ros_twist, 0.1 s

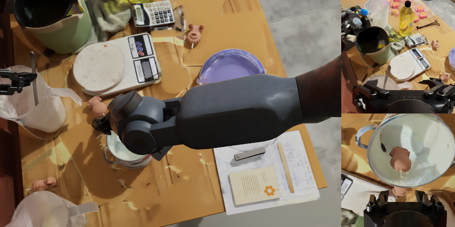R 436 237 57, 38 49 -78, -77 64 3, 57. L 418 332 324, 54 -15 -83, -26 -96 1, 103. Camera 141 -4 855, 34 9 -94, 2 -100 -9

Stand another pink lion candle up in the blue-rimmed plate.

right_twist: {linear: {x: 0.005, y: -0.006, z: 0.006}, angular: {x: 0.00, y: 0.00, z: 0.00}}
right_gripper: {position: 0.057}
left_twist: {linear: {x: 0.000, y: 0.000, z: 0.000}, angular: {x: 0.00, y: 0.00, z: 0.00}}
left_gripper: {position: 0.103}
